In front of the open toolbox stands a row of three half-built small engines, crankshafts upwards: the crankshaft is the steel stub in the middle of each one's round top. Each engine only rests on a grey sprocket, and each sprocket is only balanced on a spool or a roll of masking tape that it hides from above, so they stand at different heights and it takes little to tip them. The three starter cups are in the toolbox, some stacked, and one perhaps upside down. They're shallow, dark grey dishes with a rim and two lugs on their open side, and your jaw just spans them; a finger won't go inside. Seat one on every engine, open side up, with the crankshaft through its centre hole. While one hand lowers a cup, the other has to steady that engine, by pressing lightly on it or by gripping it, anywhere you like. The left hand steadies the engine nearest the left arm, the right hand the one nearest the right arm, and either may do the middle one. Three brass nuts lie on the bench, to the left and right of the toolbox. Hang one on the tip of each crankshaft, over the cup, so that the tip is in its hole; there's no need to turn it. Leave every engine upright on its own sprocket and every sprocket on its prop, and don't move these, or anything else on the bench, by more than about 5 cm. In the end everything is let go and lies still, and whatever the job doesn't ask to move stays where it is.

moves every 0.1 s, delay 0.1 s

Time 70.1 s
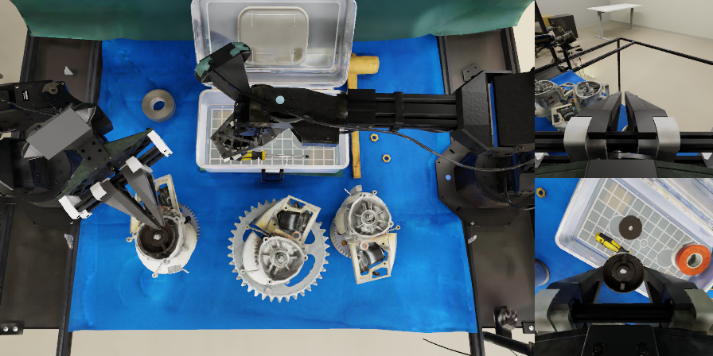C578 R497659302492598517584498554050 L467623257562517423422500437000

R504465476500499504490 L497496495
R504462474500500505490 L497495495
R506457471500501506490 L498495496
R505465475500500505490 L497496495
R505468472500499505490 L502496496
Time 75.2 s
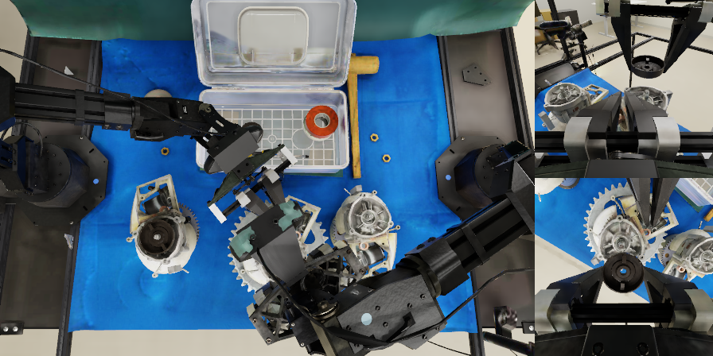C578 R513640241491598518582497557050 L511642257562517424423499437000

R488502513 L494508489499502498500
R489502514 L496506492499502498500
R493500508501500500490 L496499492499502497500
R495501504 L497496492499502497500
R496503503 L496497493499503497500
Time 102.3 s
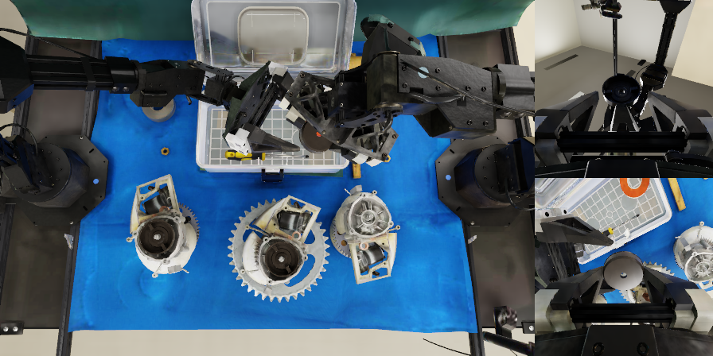C578 R523632293484598510584519450052 L520633294587488453548502588062

L506486491500501497500
L506484492500501496500
L506484492500502496500
L506484490500502496500
L504484492500501496500
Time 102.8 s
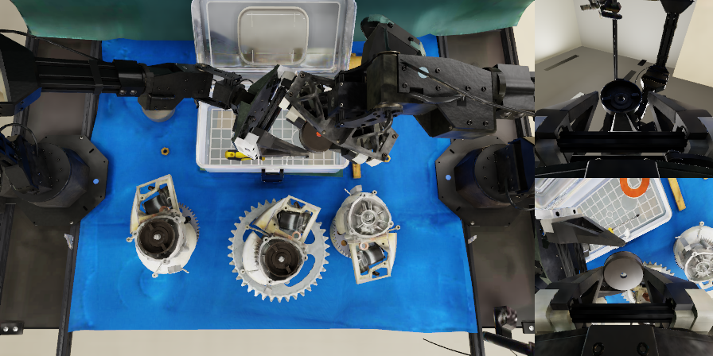C578 R523632293484598510584519450052 L523633293587488453548502588062

L501485493500501497500
L500485494500501497500
L499484495500501496500
L499483494500502496500
L499483494500502496500
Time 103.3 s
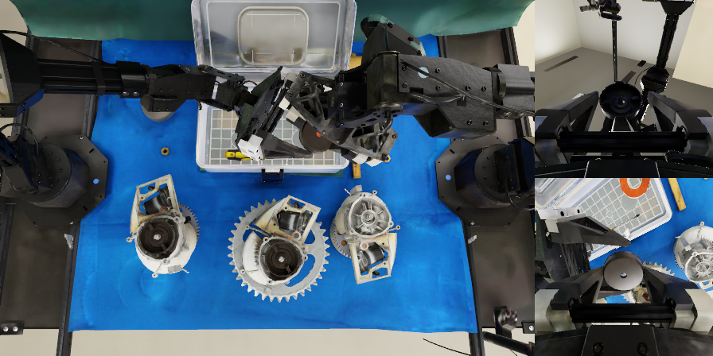C578 R523632293484598510584519450052 L524633292588488453547502588062

L498483494500502496500
L498484495499502496500
L498486494499502496500
L498485495500501496500
L498484495500501496500
L498485495500501496500
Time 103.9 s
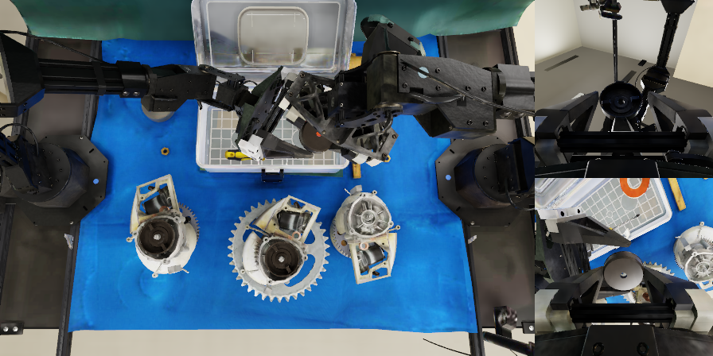C578 R523632293484598510584519450052 L525633292587488453548502588062

L498485496500501497500
L498484495500502496500
L498484495500501496500
L498484495499501496500
L498484495500502496500
L498484494500502496500
L498484494500502496500
L498484494499502496500
L498483494499502496500
L498483495500501496500
L498486495500501497500
L498485494500501496500
L498484494499502496500
L498484494500502496500
L498484494499502496500
L498484495500502496500
L498485495500501496460
L498485495500501497460
L498485497499501497460
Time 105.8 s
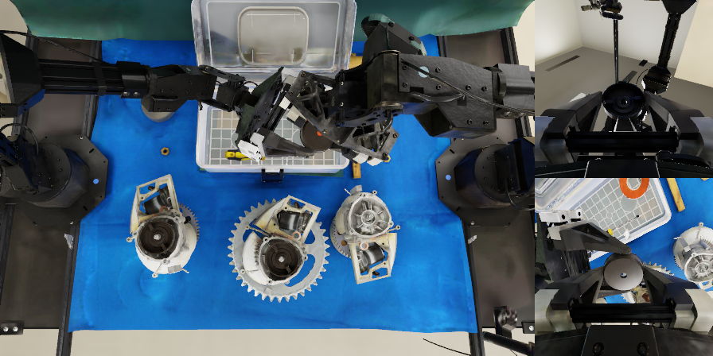C578 R523632293485598510584519450052 L524633292587488452548501588052

L498484497499501496460
L498485497500501497460
R499499500500500500514 L498485496500501496490
R500500499499499500512 L499484496499501496490
R500500500499500500510 L499484496499501496490
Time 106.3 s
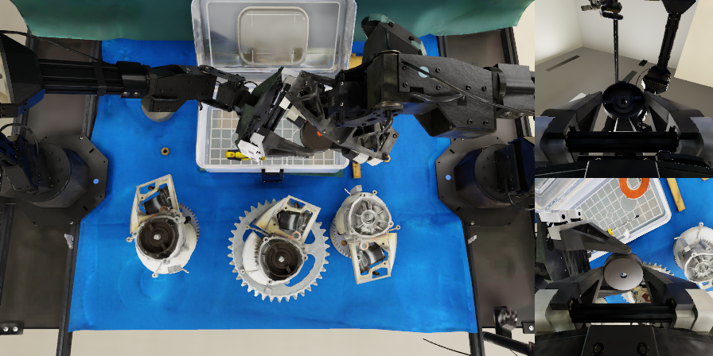C578 R523632293484598510584519450057 L524633292587488452548501588052

L498485495499501497490
L498484496500501496490
L498484496500501496490
L498484496499501496490
R502494499 L498482496499501496490
R505486498 L498484495499501496490
R513477492 L497484495500501496490
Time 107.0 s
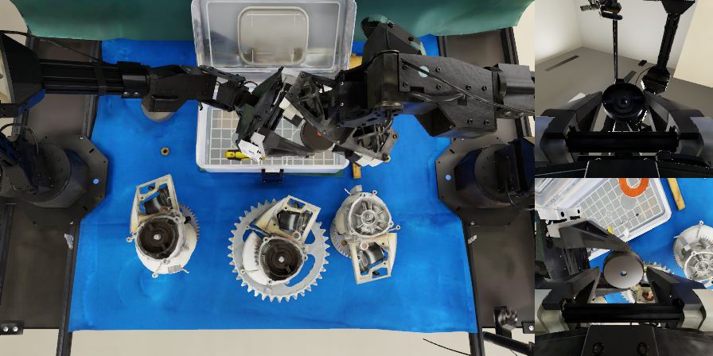C578 R523631293485598510584518450062 L525633292587488453548502588052

R522472487 L498484495500501496490
R519476487 L497484495500502496490
R523480488502496500500 L497484496499502496490
R528484489503494499500 L498485496500501497490
R532489489506488497500 L498484496500501496490
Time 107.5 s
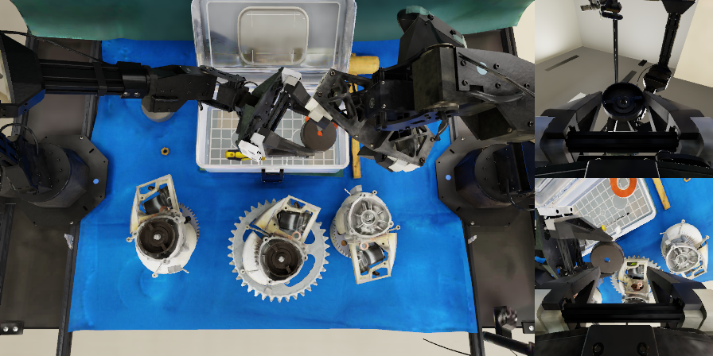C578 R532622288484598510585519451063 L525633292587488453548502588052

R532496490508482495500 L498484497500501496490
R527506486509480494500 L498483497519498485490
R522514482509480494500 L497484497538496474490
R517520478510479494460 L498483496548494468490
R514523477510478494460 L498483496550494467490
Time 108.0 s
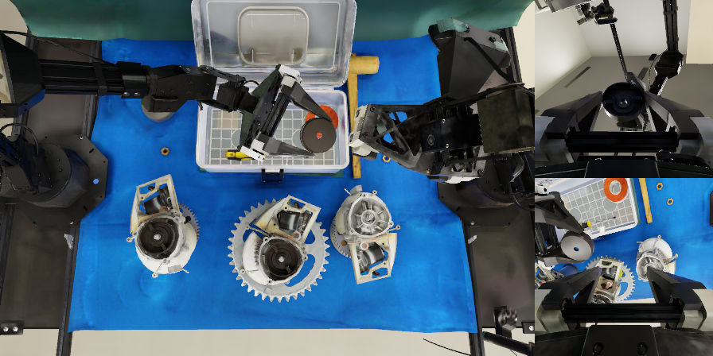C578 R544622281486598517596517478056 L525633292587488453541466585052

R511524477509479494460 L497483497550494467490
R510524478509479495470 L498484496551494467490
R508524477510479495483 L498484498552494466490
R508525477510479494500 L498483497552494466490
R508524476510479494500 L498482497551494466490
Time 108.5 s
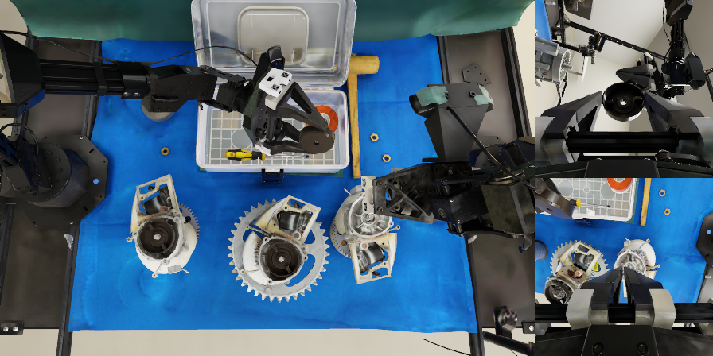C578 R549631271486596525599511512000 L525633291587488452502404527052

R507526477511479494500 L498483498551493466490
R507527477511479494500 L498482497552493466490
R506527478510479494500 L498481497551494466490
R503519486507486496500 L498482498532496477490
R503519490505494497500 L498482498526497481490
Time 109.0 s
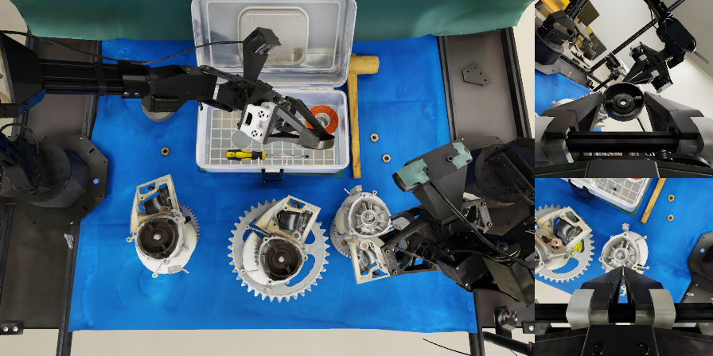C578 R553639261483593532590501543000 L525633292587489452462423450051

R502521492503499498500 L497482497526498481490
R502522490 L497482497526497481490
R502519491 L498481496522498483490
R502514495 L497480497514499487490
R501513498 L498481497514499487490
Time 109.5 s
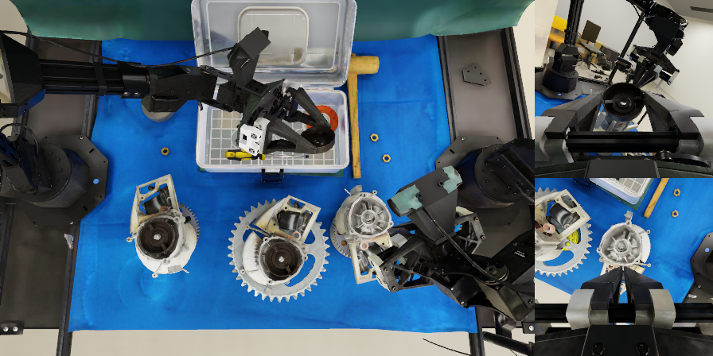C578 R554645257483593533589500546000 L525633292587489452452455424051

R501514498 L497481497516499486490
R500514499 L497482496518499486490
R501514499 L497482496518499486490
R501514499 L497481496517499486490
R501513499 L497479497517498485490
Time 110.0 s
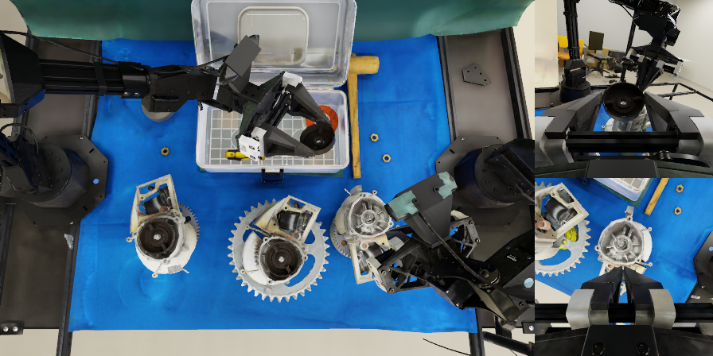C578 R554649256483593533589500546000 L525633291587489452450483415051

R501510499 L497481497510499489490
R500508500 L498480496504500493490
R500506500 L497480497501501495490
R500506501 L497479496501501495490
R501506500 L497481496501501495490
R501505500 L497481496501501495490
R500505501 L497481496501501495490
R500504501 L497480496500501495490
R501505500 L497480496500501495490
R500505501 L497480497501501495490
R500505501 L497480497500501495490
R501506501 L497481496500501495490
R500505501 L497481497500501495490
R501505501 L497481497501501495490
R500505501 L497480496500501495490
R500505501 L497481497500501495490
R501506501 L497481496501501495490
R500505500 L497480497501501495490
R498513500 L500481494502504498490
R496522500 L503483490504507501490
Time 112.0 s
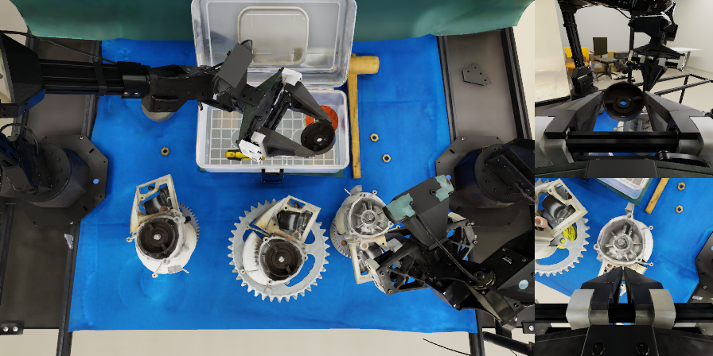C578 R554651255483593533589500547000 L525633291587490451451497413051

R496527502 L509482486507511504490
R498529502 L513484483509513506490
R499524503 L514486482511515508490
R499521503 L514487480512516508490
R499518504 L514488480512516509490
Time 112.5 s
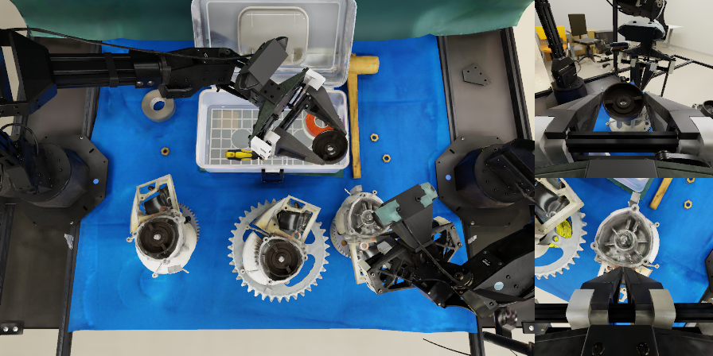C578 R553660255483593532588500547000 L530633287578507438438497422051

R500518504 L513486478512516508490
R501516505503501498500 L513486477511516508490
R501515506503501498500 L513487477510516507490
R502514505503501497500 L513491477507511503490
R502515506503502497500 L511491476504506499490
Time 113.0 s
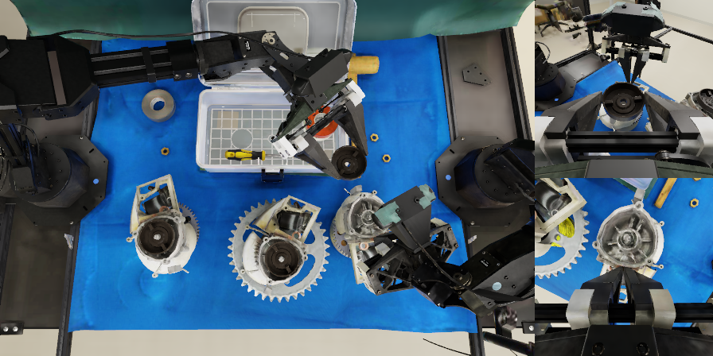C578 R552661254480593531588503548000 L537636280559530425423494436051

R502514506503501497500 L510490478501502497490
R502514506503501496500 L506484484500501496490
R503515507503502496500 L503486488500501497490
R502514506503501496500 L502487492500501496490
R502514506503501496500 L501487492500501496490
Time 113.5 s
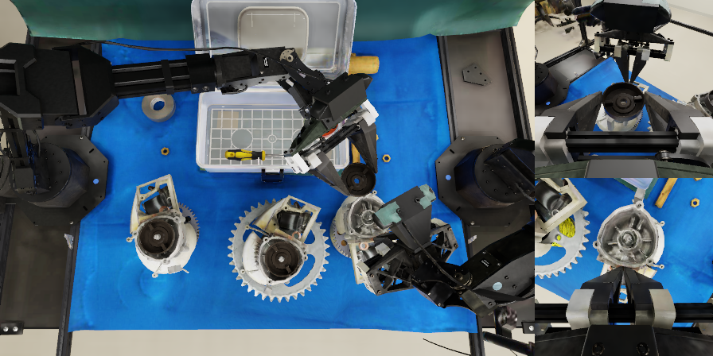C578 R552661254480593531588503548000 L541640275557533424421494438051

R503515506503501496500 L501485491499501496490
R503515506503501496500 L500485491499501496490
R502514506503501496500 L499486492499501496490
R502514506503502496500 L499487492500501496490
R503515506504501496500 L498490492500501496490
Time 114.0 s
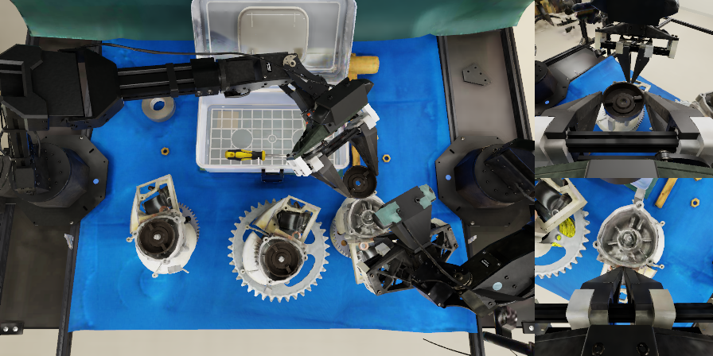C578 R552661254480593531588503548000 L542643275557533425422494438051

R503515506503501496500 L498487493499501496490
R502513506503502496500 L498485492499502497490
R503515507504501496500 L497483492499502497490
R502514507503502496500 L497482492499502497490
R503514506503501496500 L498480493499501496490
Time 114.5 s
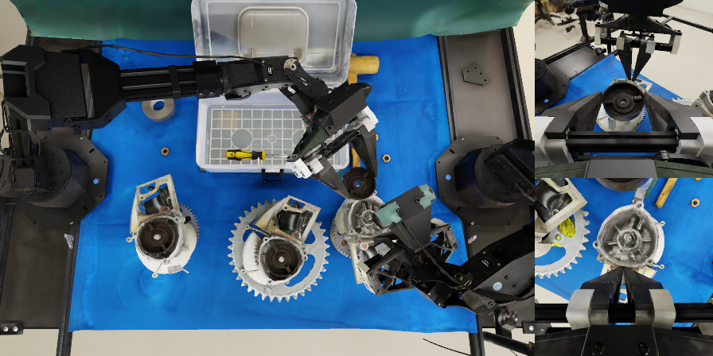C578 R552661254480593531588503548000 L542645274557533425422494438051

R503514506503502496500 L498481494499501496490
R502514506503502496500 L498481492499502496490
R502514506503501496500 L497481493500502496490
R502514506503501496500 L497480493499502496490
R503515506503501496500 L497480493500502496490
R502514506503502496500 L498482493500501497490
R503514506503502496500 L498480494500501496490
R502515506503501496500 L498479494499501496490
R503514506503501496500 L497480493499501496490
R502514506503501496500 L497481493499501497490
R502514506503501496500 L498480492500502496490
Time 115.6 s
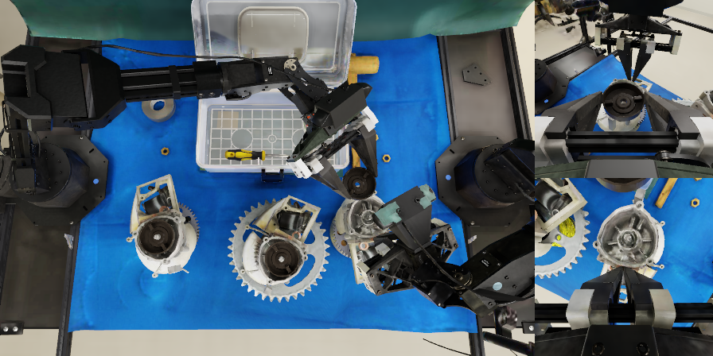C578 R552661254480593531588503548000 L542645274557533425422494438051

R502515506503502496500 L497481493499502496490
R503514507503502496500 L497480493499501496490
R502514506503501496500 L498480493500501497490
R500500500500500500500 L500500500500500500490
hold
R501503501 L500494499
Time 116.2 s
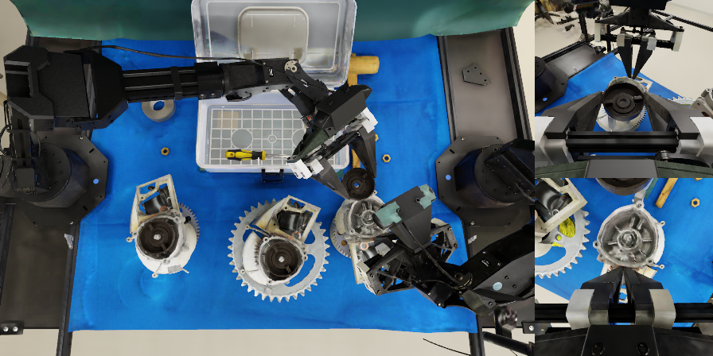C578 R552661254480593531588503548000 L543647275557534425422493438051

R500502502 L499486497
R500502501 L498483497500500497490
R500502502 L499482498500500497490
R501502503 L498482497500501497490
R500502502 L498481497500501497490
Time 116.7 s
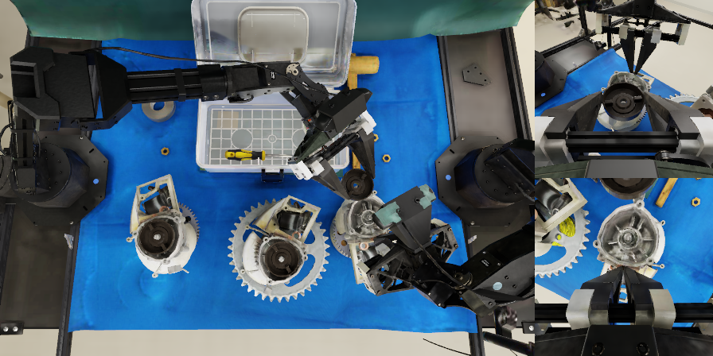C578 R552661254480593531588503548000 L543649275557535425422492438051

R500502502 L498480497499501497490
R501502503 L499481499499500497490
R500502502 L499481497499500497490
R500502502 L499481497499500496490
R500503502 L499480498499500496490
R501503502 L498480497499501496490
R500502501 L498480497499501497490
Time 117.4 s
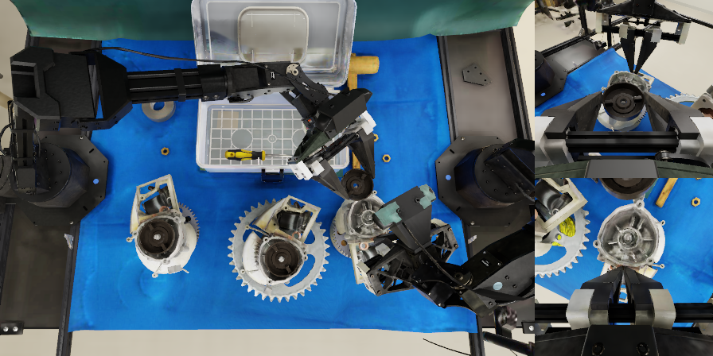C578 R552661254480593531588503548000 L543650275556535425422492438051

R500503502 L498481496500501497490
R500502502 L498481497499501497490
R500502502 L499480498499500496490
R500502502 L499481498499500496490
R501503502 L499479498500500496490
R500502501 L498479497500501496490
R501503502 L498481496499501497490
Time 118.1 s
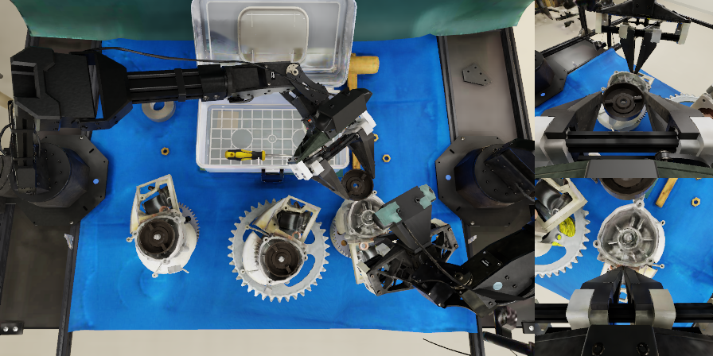C578 R552661254480593531588503548000 L543650275556535425422492438051

R500502502 L498481498499500497490
R500502502 L498481498500501497490
R501502502 L498481497500501496490
R500502502 L498481497499501496490
R501502502 L499480497499501497490
R500502502 L499479498499500496490
R500502502 L499479497499500496490
R500502502 L498479497500500496490
R500502502 L498480498500501496490
R500502501 L498480497499501497490
R501503502 L498479497499501496490
R500502502 L498479496500501496490
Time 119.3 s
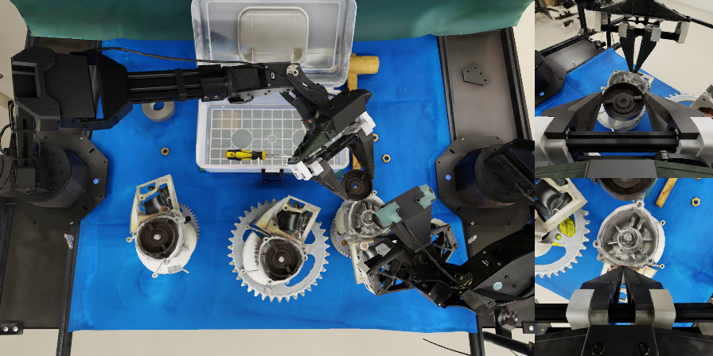C578 R552661254480593531588503548000 L543650275556535425422492438051

R500503502 L499480498500500497490
R500502501 L502472495500500494490
R501503502 L505467493501500493490
R500502503 L507464485501499492490
R500503502 L509465477501498493490
R501503502 L508469471500499494490
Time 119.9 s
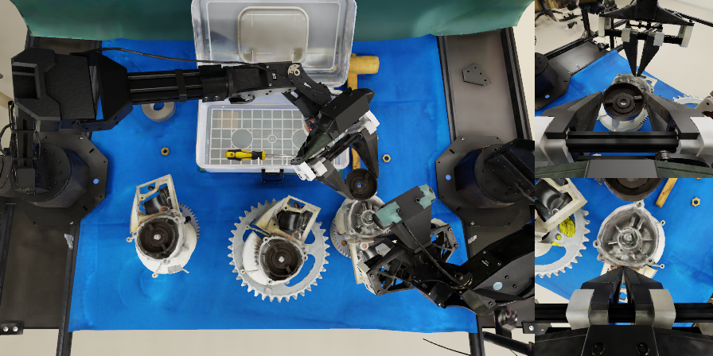C578 R552661254480593531588503548000 L545649274558535427423495436051

R501503502 L506469469500500494490
R500502502 L504472475500499495490
R500502501 L502472483500499495490
R500502502 L500472486499500495490
R501502502 L501471488499500495490
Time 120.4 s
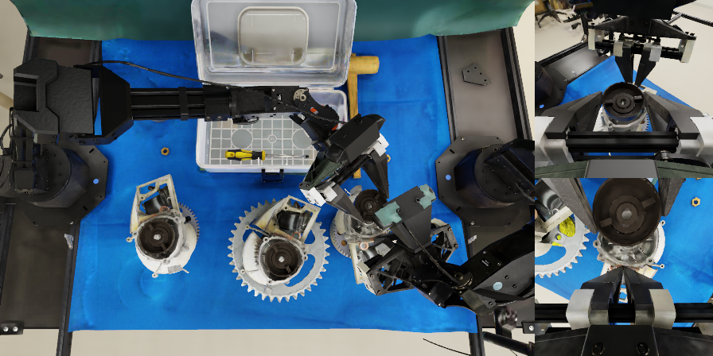C578 R552661254480593531588503548000 L548648265560535429425496434051

R500503502 L500472486499500495490
R501503502 L500472484499500495490
R501502502 L500471486499500495490
R500502502 L499472487499500495490
R500502502 L499471487499500495490
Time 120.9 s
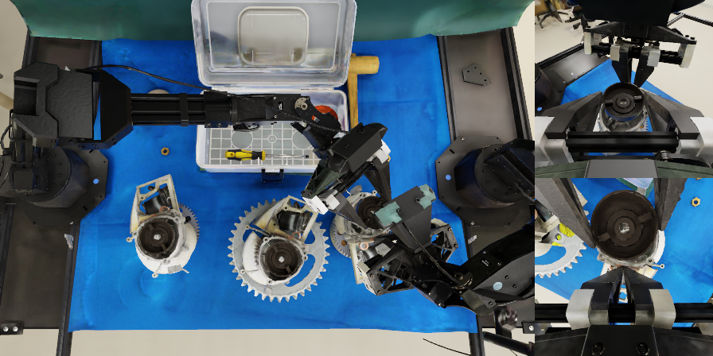C578 R552661254480593531588503548000 L549648263561536430425497433051

R500502502 L499472489499500496490
R500502502 L498472492499501496490
R500502502 L497471493499501495490
R501503502 L498470493499501495490
R500502501 L498472494499501495490
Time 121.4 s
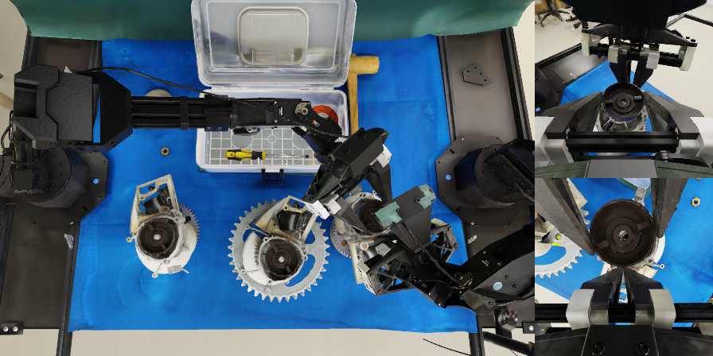C578 R552661254480593531588503548000 L549648261562536430426497433051

R501502502 L497471494499501495490
R500502502 L498472495499501495490
R500503502 L498470493499501495490
R500502502 L497471494499501495490
R501503502 L497471494499501495490
R500502502 L498470494499501495490
R500503501 L498471495499501495490
R500502502 L498471495499501495490
R500502502 L498471495499500495490
R500502502 L498470494499501495490
R500502501 L500500500500500500490
R500502502 L500500500
R500503502 L499494498
R500502502 L499483498
R500502502 L499481497500501497490
R500502501 L498482498500500497490
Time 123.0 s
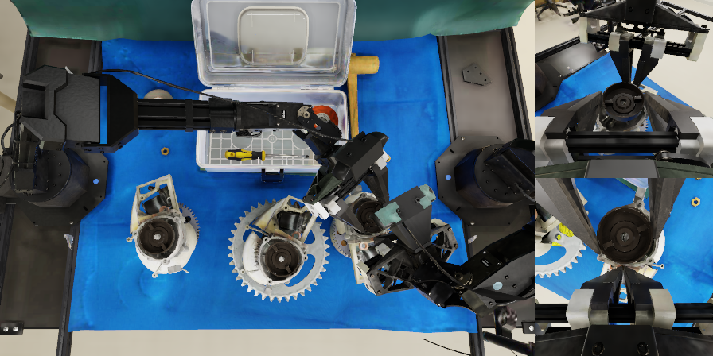C578 R552661254480593531588503548000 L549653261561538430426495433051

R500502502 L499481498500500496490
R500503502 L499480498499500496490
R500502502 L499479497499500497490
R500502502 L499478497499501496490
R500503501 L499478497500500496490
R500502502 L499481496500500496490
R500502502 L500482497500499496490
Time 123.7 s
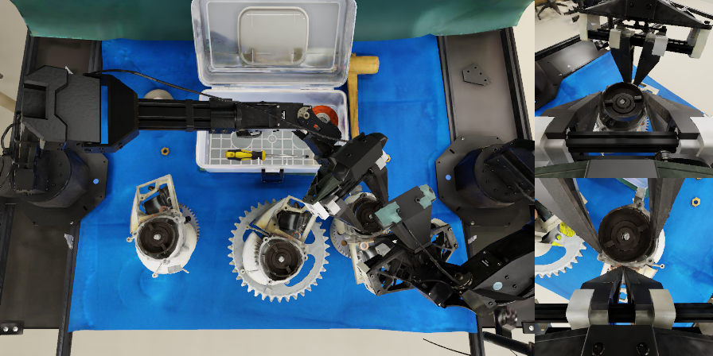C578 R552661254480593531588503548000 L550654262561539431427495432051

L500482496500500496490
R501502502 L499482495500500496490
R501503502 L499482494500500496490
R500502502 L499483495500500497490
R500502502 L498479494500501496490
